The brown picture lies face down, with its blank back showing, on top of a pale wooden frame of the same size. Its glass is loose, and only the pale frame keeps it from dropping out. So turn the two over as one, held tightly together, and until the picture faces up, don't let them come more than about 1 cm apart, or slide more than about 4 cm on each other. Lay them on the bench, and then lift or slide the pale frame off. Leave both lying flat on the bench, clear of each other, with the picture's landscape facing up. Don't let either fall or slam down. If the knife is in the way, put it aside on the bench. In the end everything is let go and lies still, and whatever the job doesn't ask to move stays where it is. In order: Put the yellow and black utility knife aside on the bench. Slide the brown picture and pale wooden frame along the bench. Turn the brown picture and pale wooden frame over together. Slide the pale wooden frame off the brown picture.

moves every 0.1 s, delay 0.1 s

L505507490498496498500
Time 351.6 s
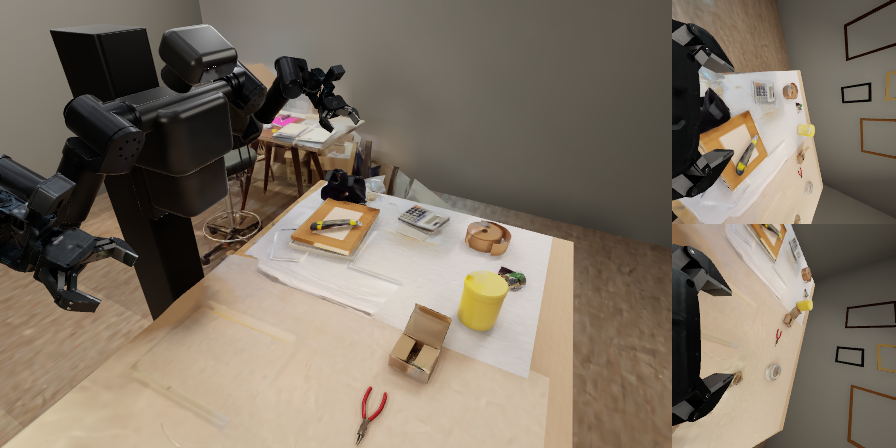C533 R415611372581558493493498400107e339629425 L512614564553558438423502436107e418623601

L510513480496491497500
L515522464494487495500
L520526455493483493500
L519529447491483492500
L519528447491484491500e471518450
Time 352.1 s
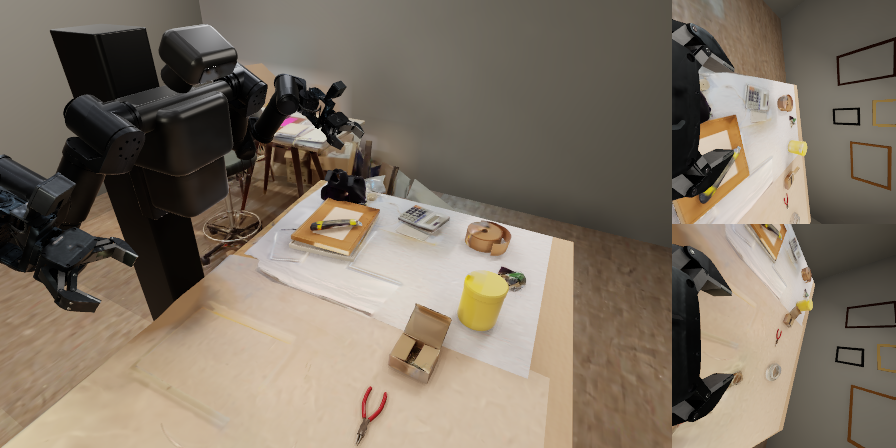C533 R415611372581558493493498400107e339629425 L523625547577544454448504415107e413634583

L516530446492484493500e468507462
L511536446493484495500
L499538447496483499500
L487542445498482504500
L472536452500483510500
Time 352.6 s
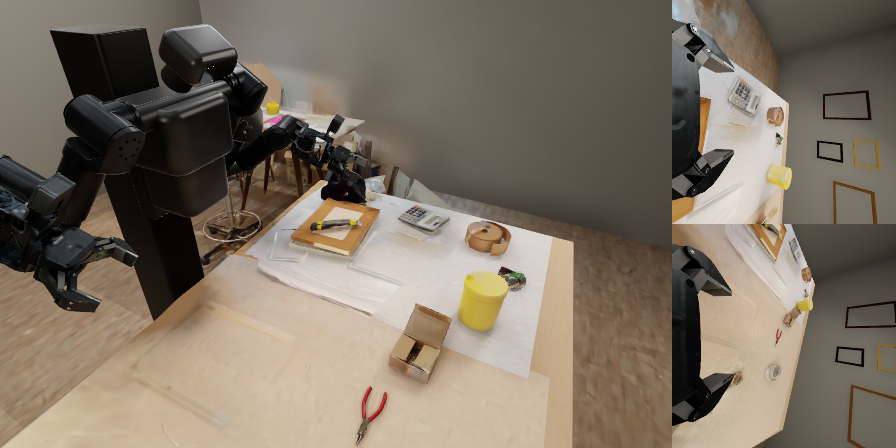C533 R415611372581558493493498400107e339629425 L525642525591538484482502402107e404638567

L459534458500485515500e501502494
L452527464499487517500e504503495
L450526468500488519500
L460520475499491516500
L470515479498493512500e506503495
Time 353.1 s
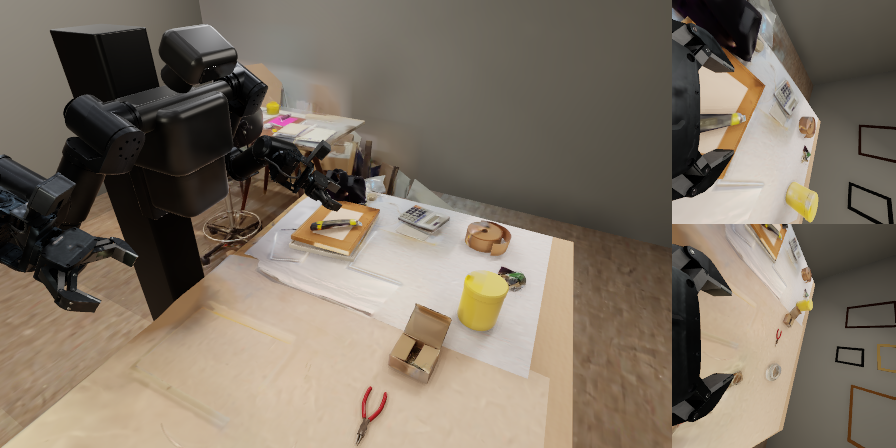C533 R415611372581558493493498400107e339629425 L503655512578563505506501400107e403639563

L484508490499496506500e505502500
L495503493
hold
hold
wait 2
L500508499499500500484
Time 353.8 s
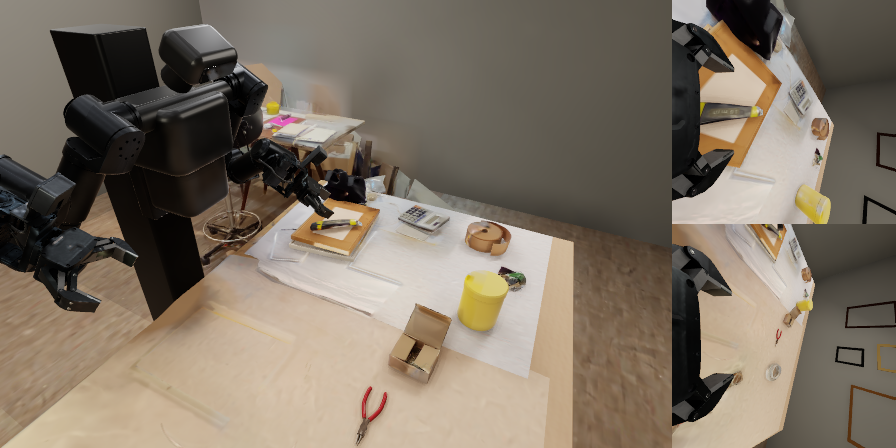C533 R415611372581558493493498400107e339629425 L500656510575565506508500400105e405639564

L499516499499500500484
L498525501501499500467
L498529501502499501476e510498524
L498525501502500501480e516499525
L499517500501501500491
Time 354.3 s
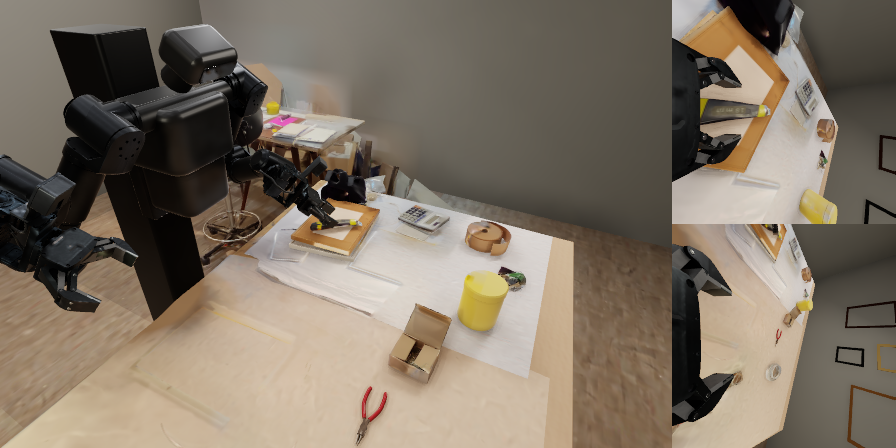C533 R415611372581558493493498400107e339629425 L500667510575565507509500400068e406638569

L499508499500501500460
L499503500500500500460e504500505
L500501502501500500460e504500504
L499501500500500500464
L499501500500500501464
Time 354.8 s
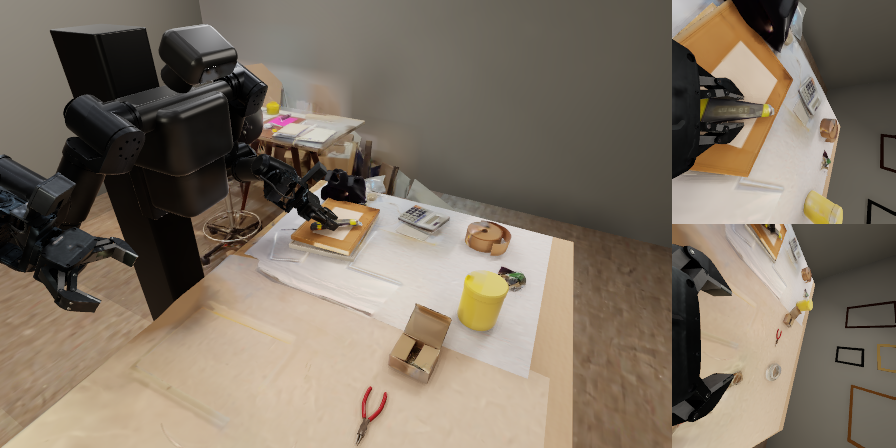C533 R415611372581558493493498400107e339629425 L500668509576565507509500400037e408638572

L499501500500500501464
hold
hold
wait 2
L499492499
L499483498
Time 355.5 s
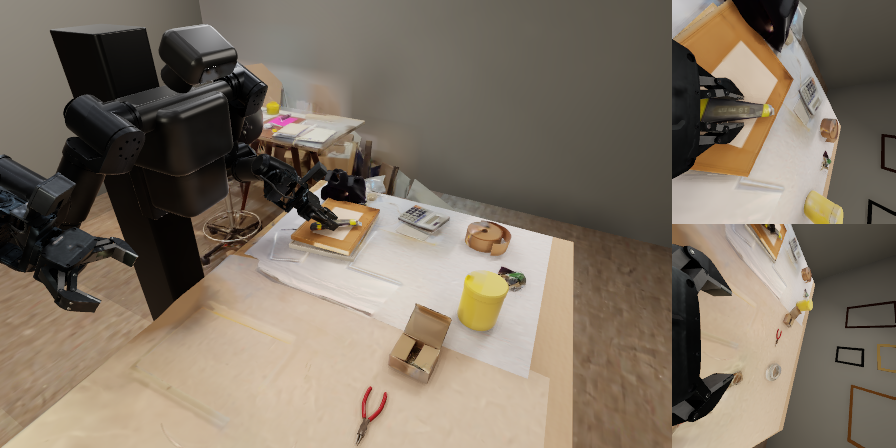C533 R415611372581558493493498400107e339629425 L499667509574567507508501400037e410639571

L495476483499505499490
L491474470499509498490e516506496
L483484455499515499490e519506496
L480494447499519498490
L477500443499521499490
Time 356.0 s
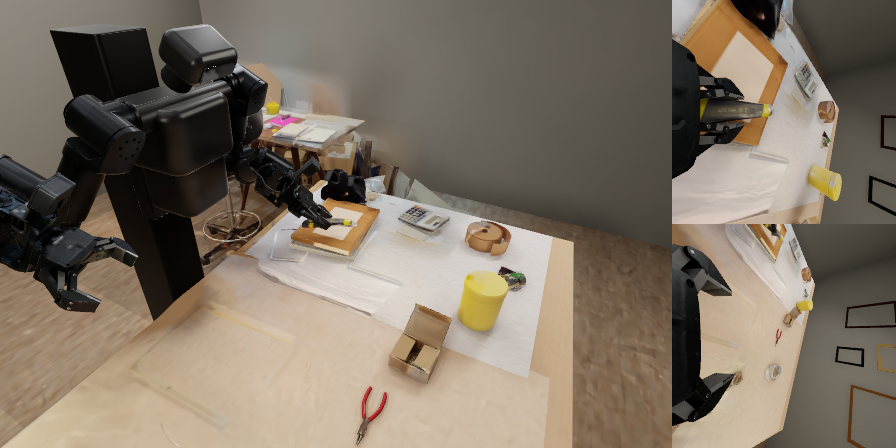C533 R415611372581558493493498400107e339629425 L491661491574567489486500401037e415641568

L478500445500521498490
L480499446500520498490
L480500446500519498490
L480500446499519498490
L480501446499519498490
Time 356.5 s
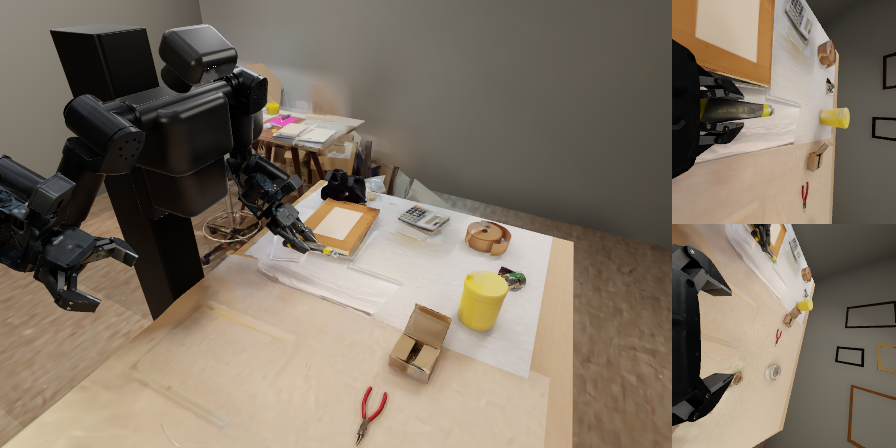C533 R415611372581558493493498400107e339629425 L478664463565567463452499413037e424644561

L486512459500513498490
L491522470500508498490
L495527485500504498490e518500503
L498527493e517499507
L501520498
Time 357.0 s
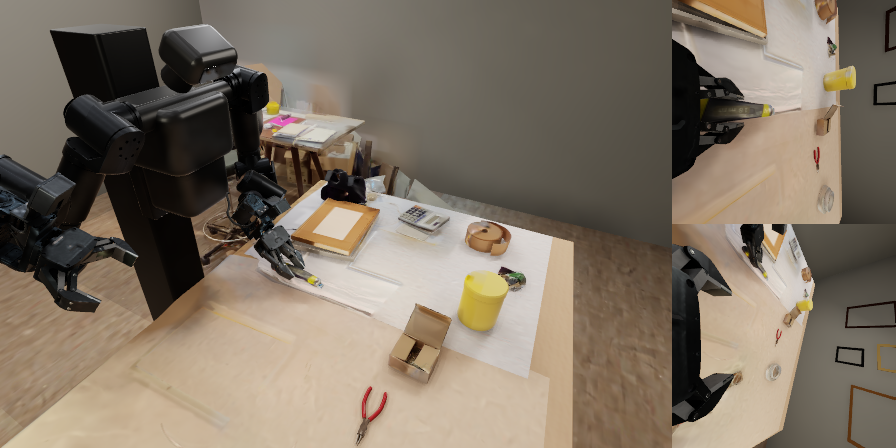C533 R415611372581558493493498400107e339629425 L473675453561566456442499418037e430645558

L501511499
L504502500500499499529
L504499501500499499529e507500501
L503499500500499498525e507500501
L502499500500500499508
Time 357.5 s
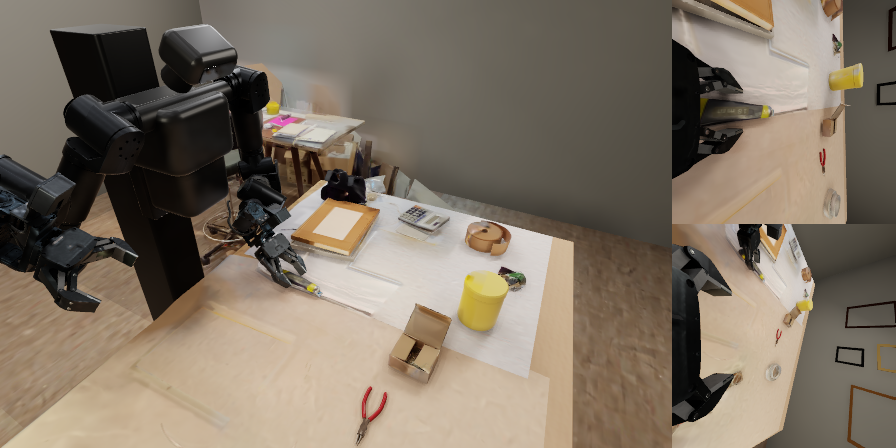C533 R415611372581558493493498400107e339629425 L473677453562566457443500418064e432645559

hold
L502498500
hold
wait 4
L501489501
L502477501
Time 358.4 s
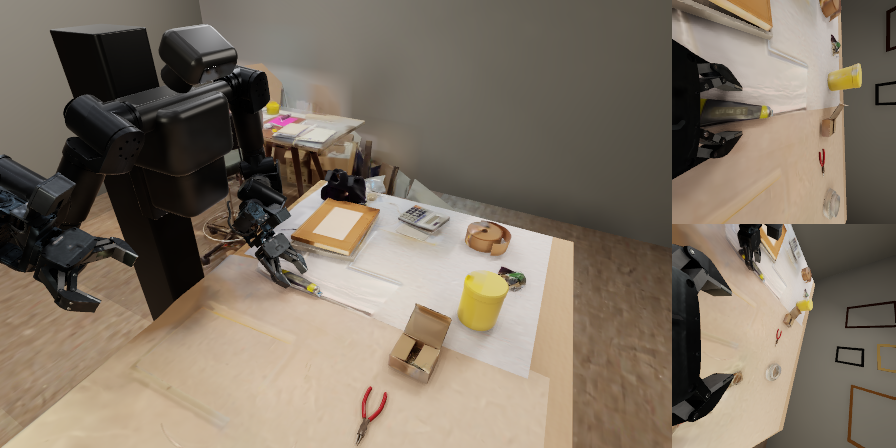C533 R415611372581558493493498400107e339629425 L474676453562566457443501418064e433644559

L512467509496495503495
L521462518491489507500e497500504
L530476531487481512487e489498514
L534492537485477515490
L535502542486475517484
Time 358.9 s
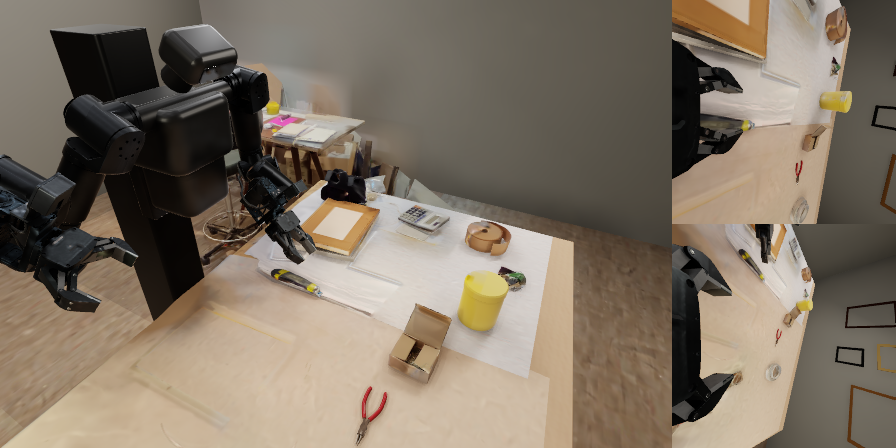C533 R415611372581558493493498400107e339629425 L485662463561568460464478409052e430644561

L535501542485474517489
L536500542485473516484
L535500542485473515489e492497509
L535500542485472514484e498498508
L535500542487473513489
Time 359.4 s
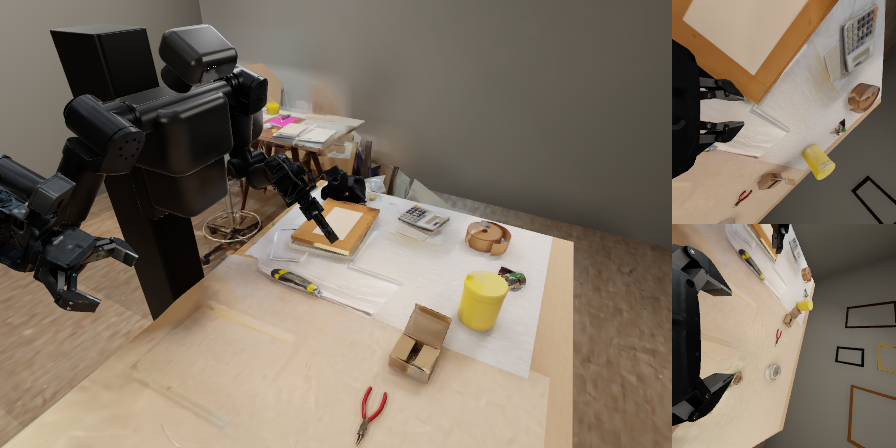C533 R415611372581558493493498400107e339629425 L504661484557576468522448417028e422643564

L534501541486473514484
L535500540486472514489
L536500541486471513486e509502492
L536498539486471512492e516503494
L530499532490477509488
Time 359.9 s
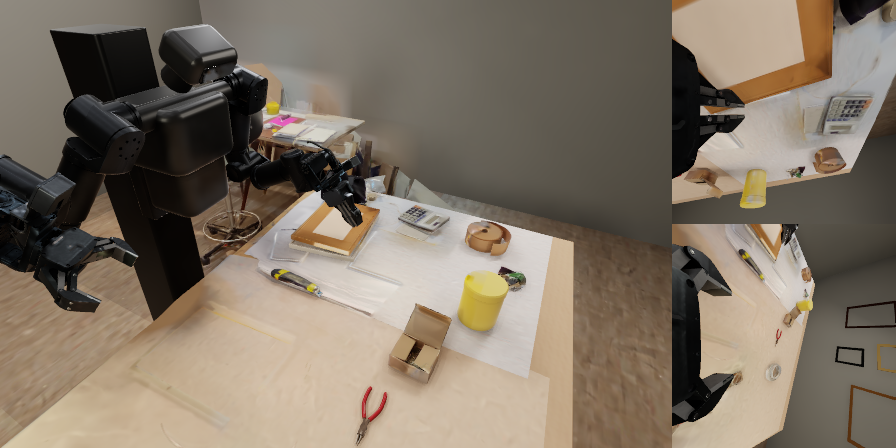C533 R415611372581558493493498400107e339629425 L520661502552582475565443450007e423644561

L523498523491482507493
L512499511495491504500e510501500
L505500504498497501500e507500507
hold
L499501499
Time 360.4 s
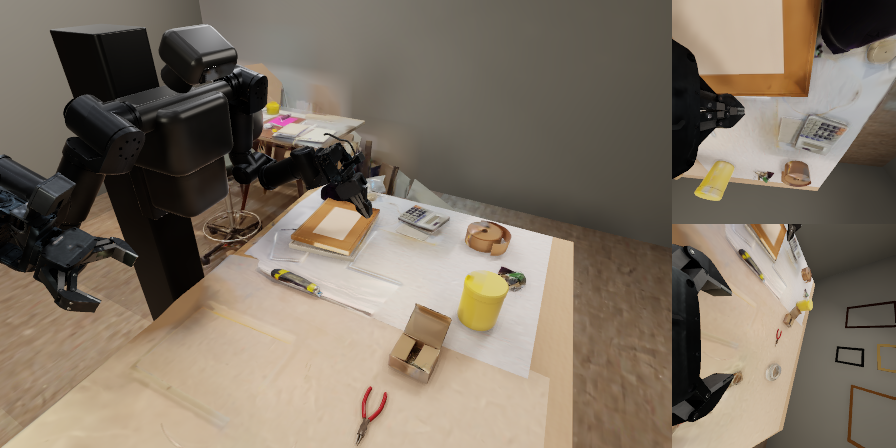C533 R415611372581558493493498400107e339629425 L526660508551583477575444465000e429644559

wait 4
L507507496501500502500
L516512491502500504500
L521519489502500505500e533499500
L522524489502500506500e535497504
L513529495503500505500
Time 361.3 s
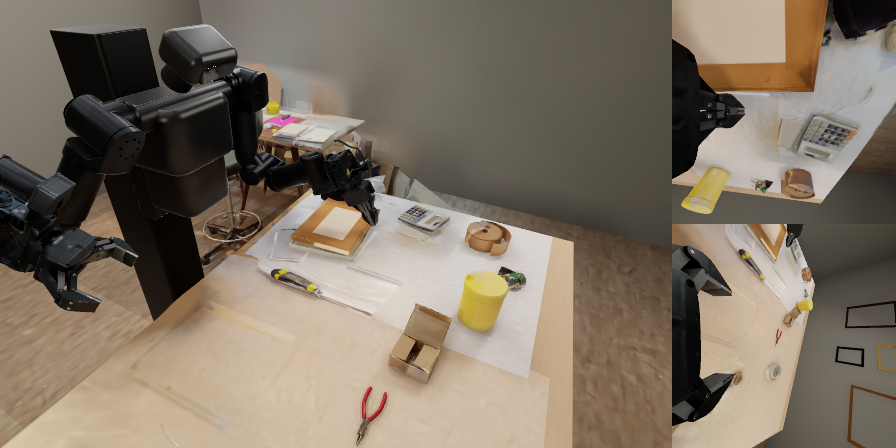C533 R415611372581558493493498400107e339629425 L532669505544587479580451464000e435644559

L505528497502500503500
L493521502e502497515
L485513505501500502500e499496523
L478505508
L475501508
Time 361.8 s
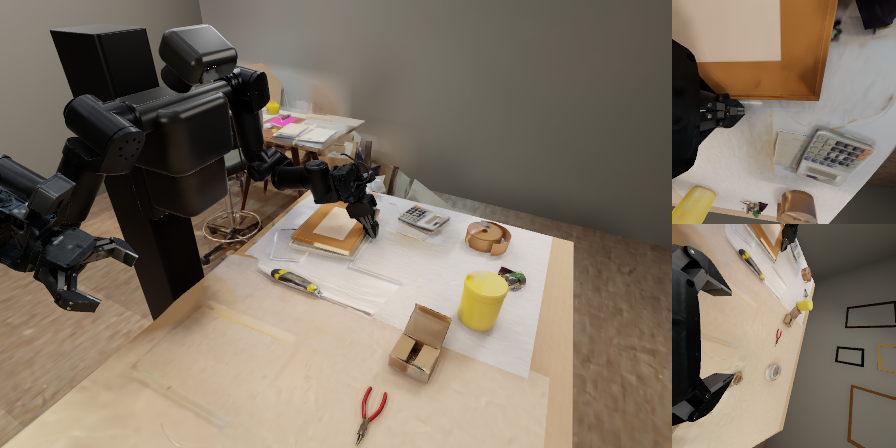C533 R415611372581558493493498400107e339629425 L529677506541589481581455463000e437643566

L472500510e484495524
L471502512e484493528
L468503510
L467503509
L468503511
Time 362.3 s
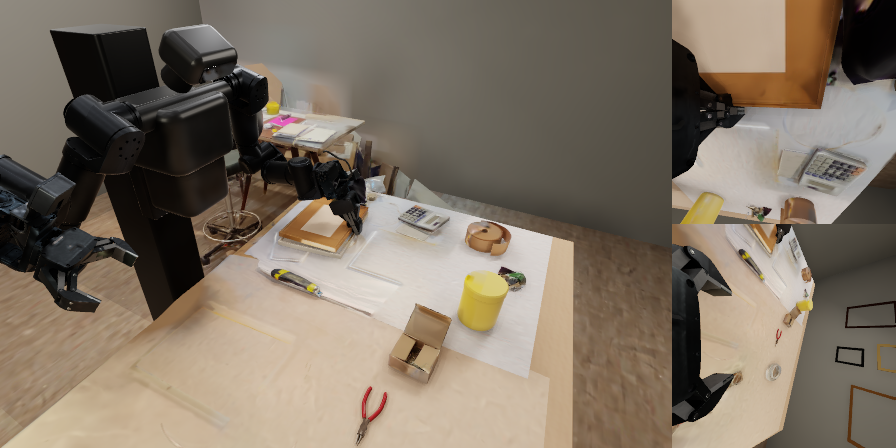C533 R415611372581558493493498400107e339629425 L514677511541589480581454464000e428640576

L469502513e479490522
L469502513e480488523
L469502512
L468502511
L468502512
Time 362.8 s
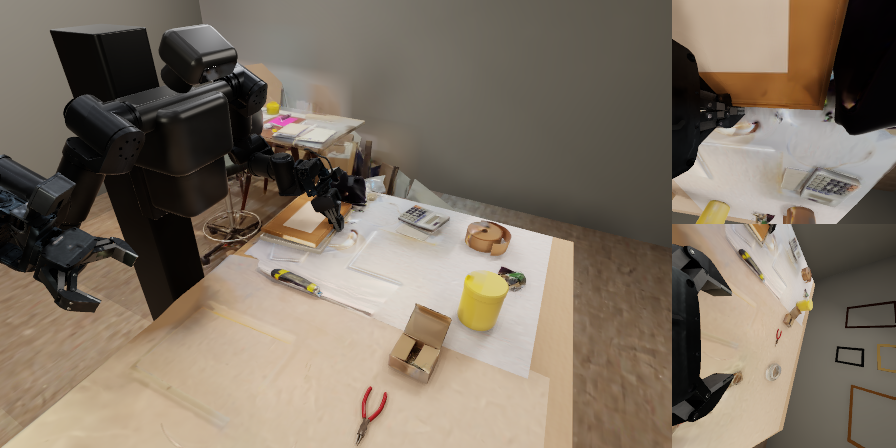C533 R415611372581558493493498400107e339629425 L501677516542589481581454464000e417635584

L468502512
L469502512
L474502510
L478502509
L489500506
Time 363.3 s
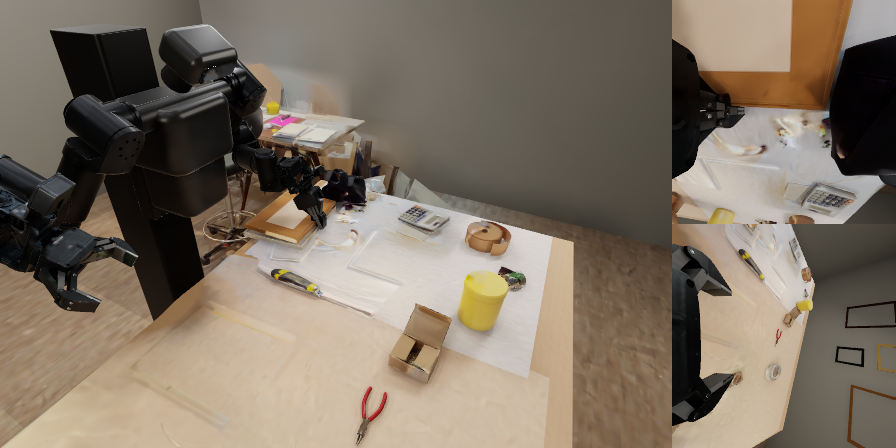C533 R415611372581558493493498400107e339629425 L488677520541589481581454464000e407629590

L495500503
hold
hold
L497500503
L494500504
L496486503499501496500
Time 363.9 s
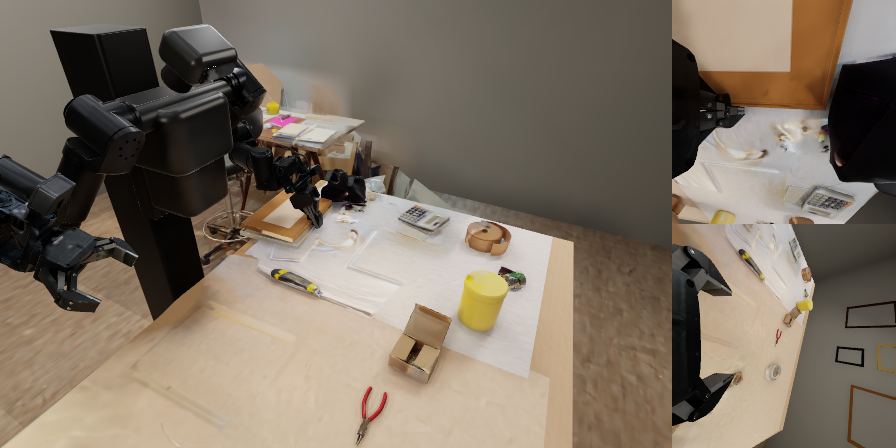C533 R415611372581558493493498400107e339629425 L486677521541589481581454464000e403625593

L500473501498502493500
L492457505495502486514
L483449511492503481508
L454469523491502481514
L437490532492501481508e453385532
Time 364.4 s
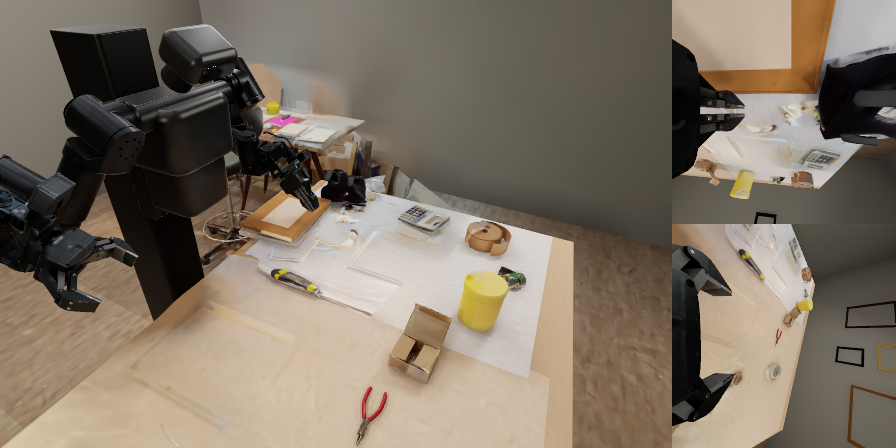C533 R415611372581558493493498400107e339629425 L481658524563571468564429469009e394607602

L421502538492500482518e463382520
L414502541491500480514e477396510
L407502544490500479520e485417501
L402500547489500478514e486439494
L406507545488500476520e483472487
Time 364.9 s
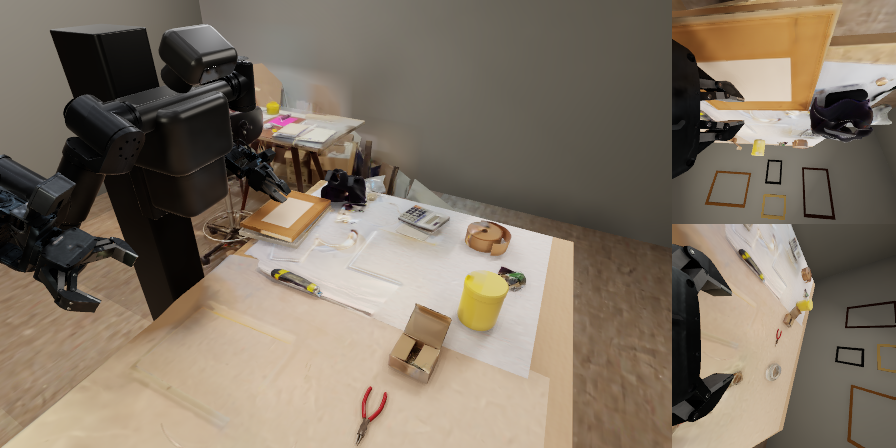C533 R415611372581558493493498400107e339629425 L454657537581542459537409481037e382578607

L411514543488500474514e480504482
L439533530489499476516e482541479
L467548516490499479510e489568477
L495546503494500487510
L508533497495500491505
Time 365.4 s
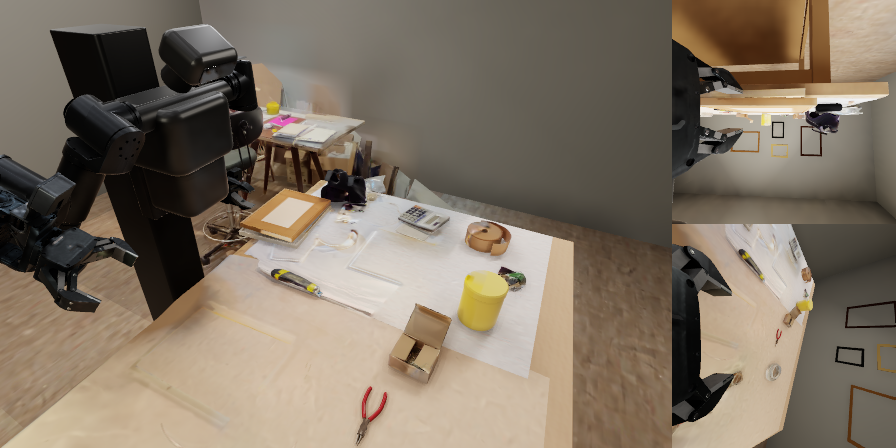C533 R415611372581558493493498400107e339629425 L430671548589505455504400497059e377585601

L506517497497500495500
L504507498
hold
hold
hold
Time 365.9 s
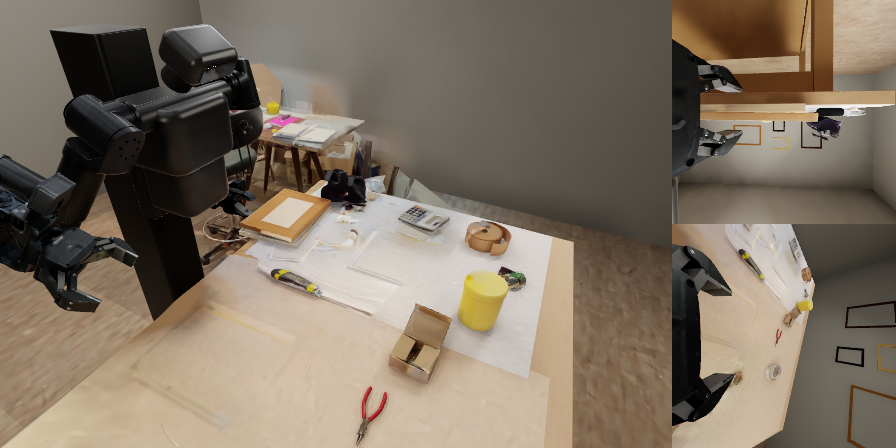C533 R415611372581558493493498400107e339629425 L432676548589500455500400500061e378595598

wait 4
L505500497
L510500495
L518499492500499500496
L522498490
L525497488500500499493e510508506
L525498488500501498495e511510507
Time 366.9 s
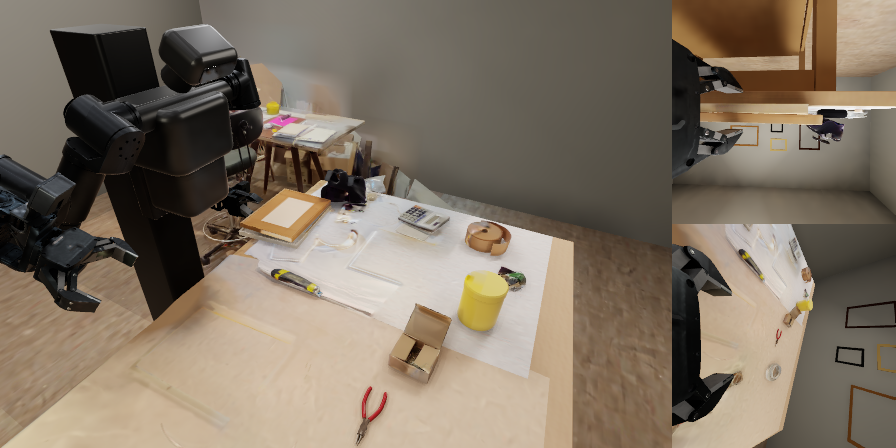C533 R415611372581558493493498400107e339629425 L439676544590501456501400500057e379597598

L520498490500501499495
L516498493
L508498496500501499460
L504499498500501499460
L501499499501501500460
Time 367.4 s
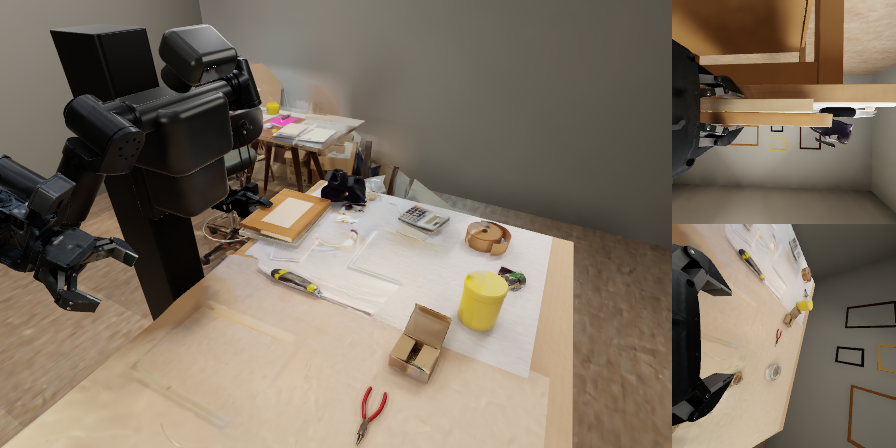C533 R415611372581558493493498400107e339629425 L445675541590500456500400500034e382599599

L501500500501501500467
L500500500500501500466
L500500500500501500466
hold
hold
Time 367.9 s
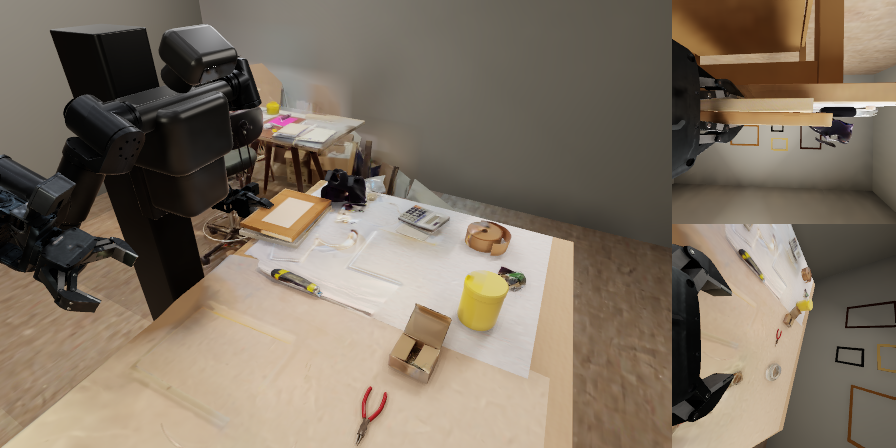C533 R415611372581558493493498400107e339629425 L446675541589500455500400500035e381598600

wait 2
L499490499506500497490
L499481498511500495490
L498469498517499491490
L498461498520499489490
L498459500523500487490
L500459500526501485490e491479499
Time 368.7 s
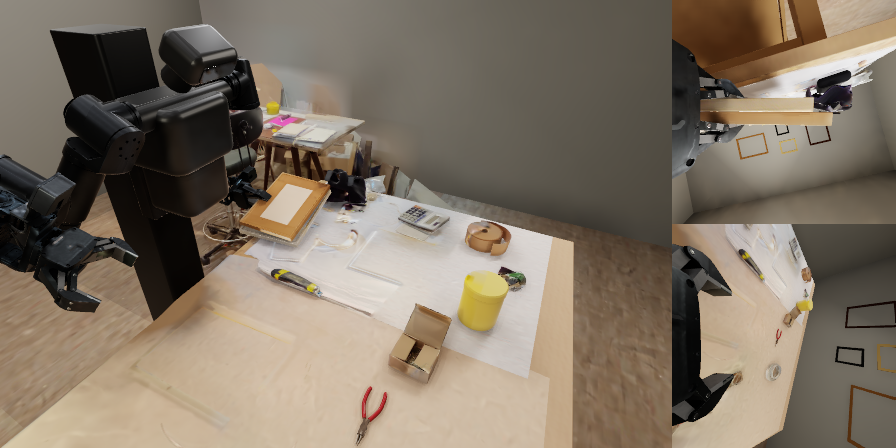C533 R415611372581558493493498400107e339629425 L445661540589502454483408463034e376590598

L503463502527501484490e493483499
L504464502526501484490
L506468505527502484490
L508471510527501483490e493485496
L509476511527502483490e495490496
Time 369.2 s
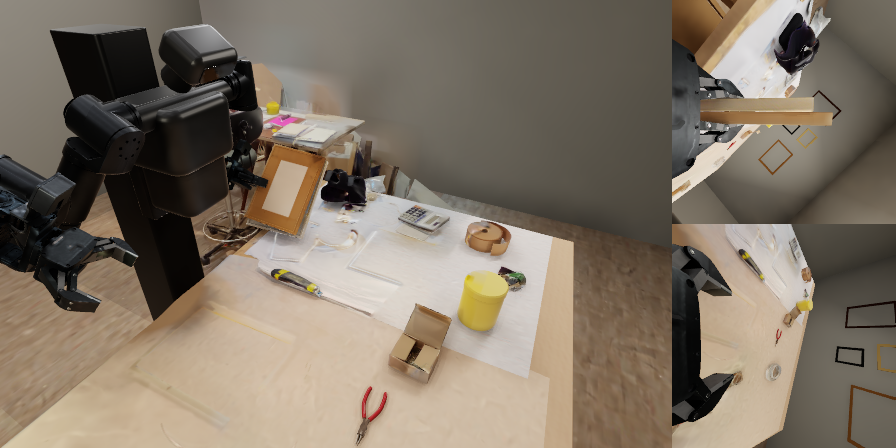C533 R415611372581558493493498400107e339629425 L447647542587502452461443427034e370582594

L509479509527503483490
L508484509527502482490
L508487509527501481490
L508491508527502481490e491504484
L509492508527502481490e496506491
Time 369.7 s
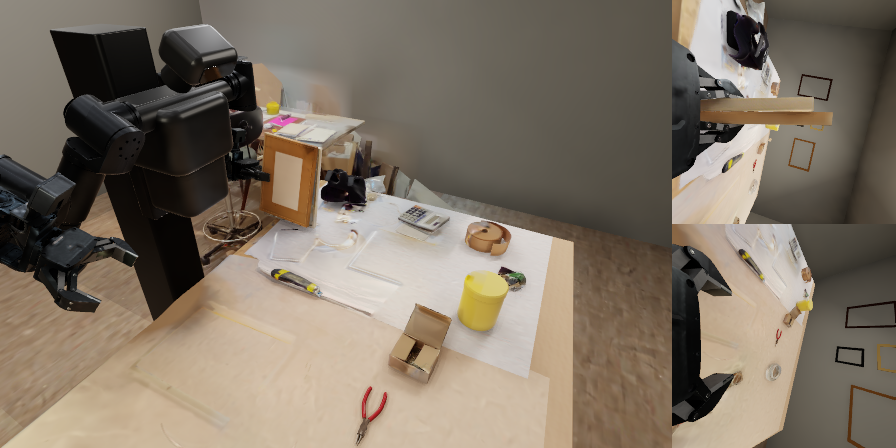C533 R415611372581558493493498400107e339629425 L450644545585503448448491415034e366580588

L507493504526503481490
L505494501526502481490
L505499499525502480490e504505505
L504502497525503480490e505505507
L503507494524503481490
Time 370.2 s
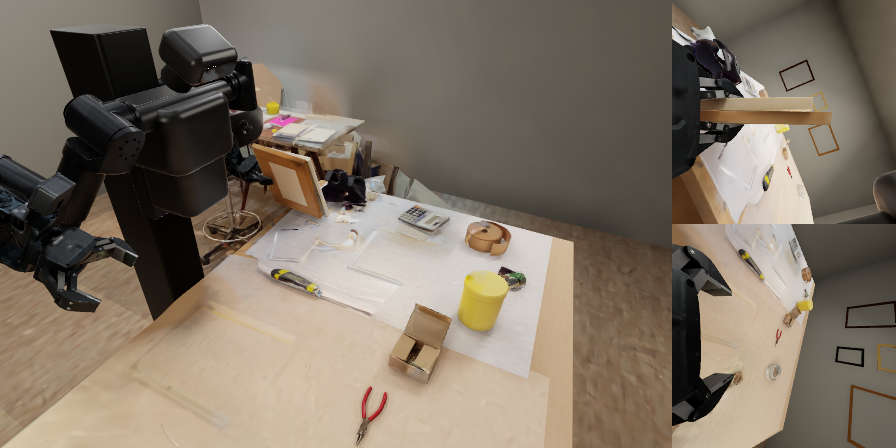C533 R415611372581558493493498400107e339629425 L451647545583503444451553430034e366582587

L502509493524502481490
L501514492524501481490e502505502
L500516491523502481490e503506503
L496521490522502481490
L494524491522501481490
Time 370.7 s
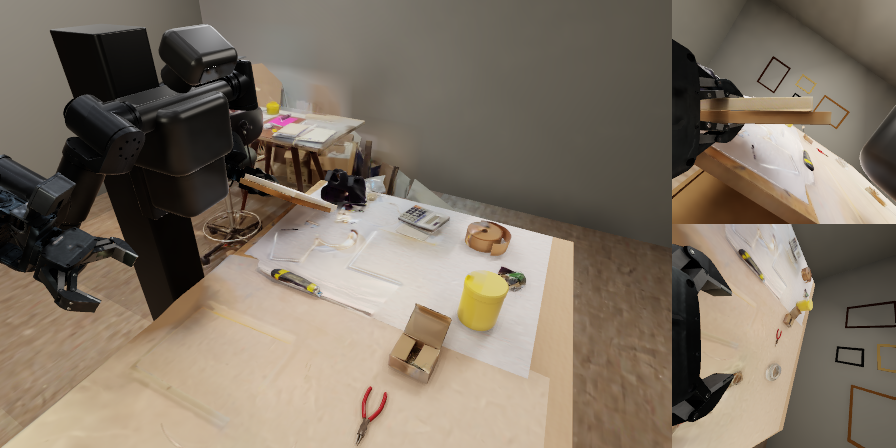C533 R415611372581558493493498400107e339629425 L449657543581502442471588463034e367585587

L493528495521499484490e502514497
L492529496519500485490e504516499
L493527495514501488490
L497524495511500490490
L501518497508499492490e508516504
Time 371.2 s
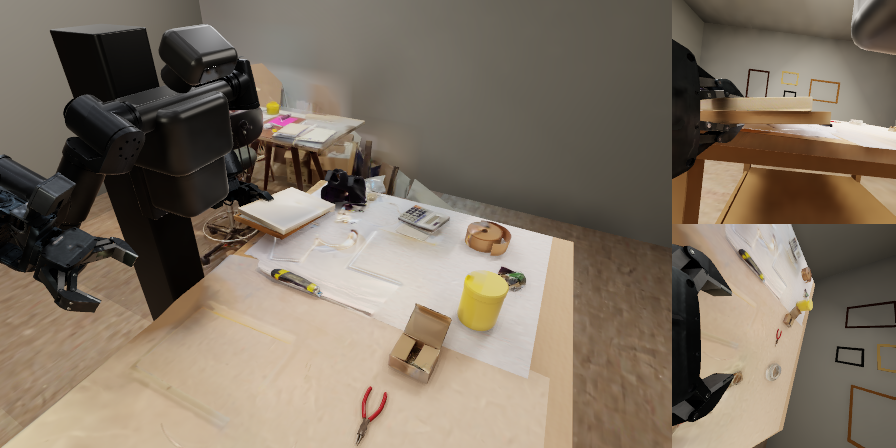C533 R415611372581558493493498400107e339629425 L445674543582502443496600497034e368593586

L501513496505500494490e511512510
L500506495502501497490
L500502496
L500501498
L500501498
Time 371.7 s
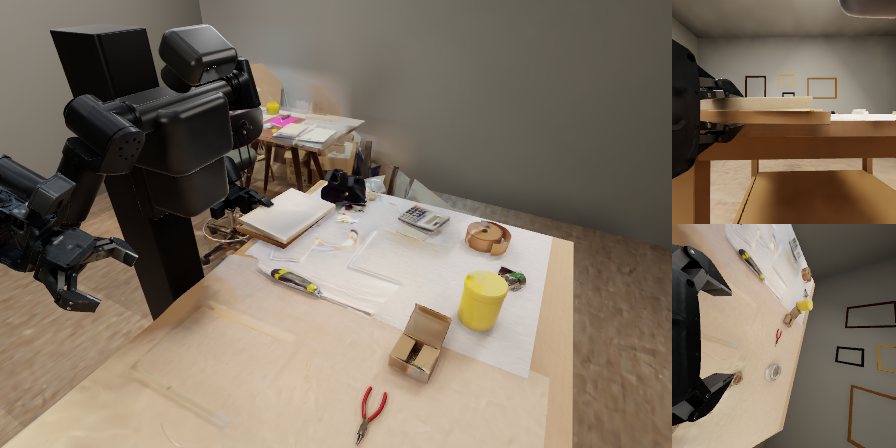C533 R415611372581558493493498400107e339629425 L446676542582499443501600500034e370596587

L500501498
L500501498
L500501498
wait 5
L499500499500500501521
L499500499500500501521
L499500499500500501519
L499500500499500500506
hold
hold
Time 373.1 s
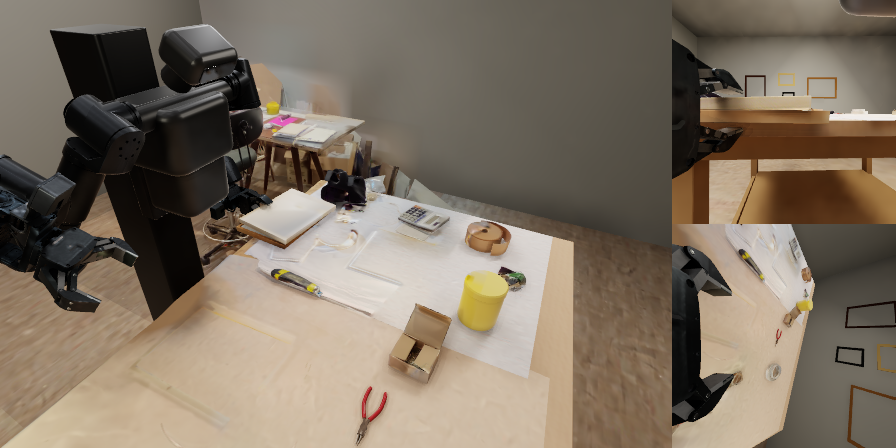C533 R415611372581558493493498400107e339629425 L445676542582500443500600500054e370596587

hold
L500500501503501505514
L499500502507501509514
L498499505511502515533
L497499507514502519526e510459533
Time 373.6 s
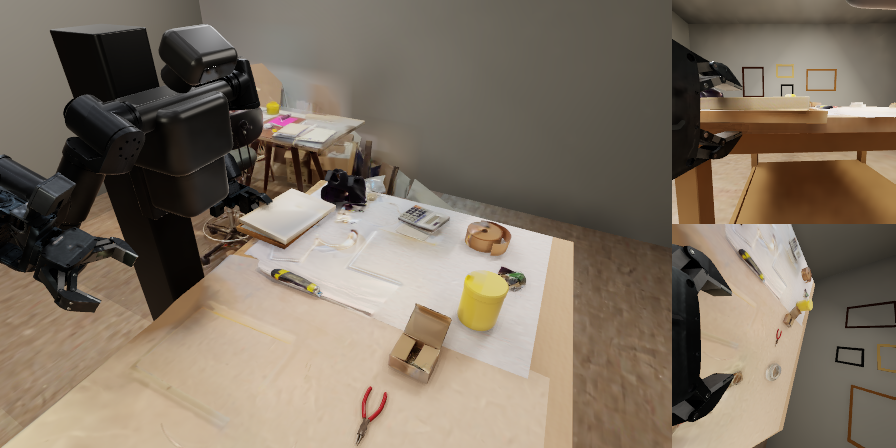C533 R415611372581558493493498400107e339629425 L445677541580516442487599510074e370590590

L499497506515502521530e517456539
L497497500515504523517
L501496499516503523512
L506495500517503522500e520473524
L509494499517503522500e524483526
